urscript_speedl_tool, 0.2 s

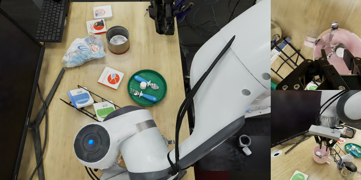R -80 705 33, -1 100 -3, -93 -2 -36, 37. Camera 851, 0 93 37, 100 0 0

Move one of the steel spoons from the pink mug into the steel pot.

speedl(in_tool([0.018, 0.016, 0.014, 0.00, 0.00, -0.06]), a=5)
rq_move(148)
